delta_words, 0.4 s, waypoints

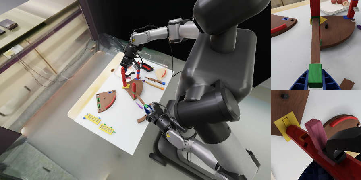R -100 772 597, -32 83 -46, -44 -56 -70, 0. L 76 801 339, -52 41 75, 82 0 58, 18. Camera 910, 0 86 51, 100 0 0

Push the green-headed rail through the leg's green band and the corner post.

R away 1 L left 6 away 8 tipaway 0 close 18
